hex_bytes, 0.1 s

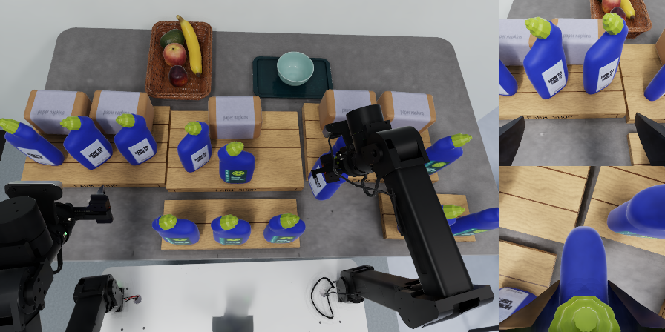R 241 709 280, -10 97 24, 96 3 27, 36. L -300 639 194, -2 62 78, 100 1 2, 87. Camera 932, 5 93 37, 100 -6 0

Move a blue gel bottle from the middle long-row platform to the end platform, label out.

7F98D87FA7778139F6FFF800800800800800800004
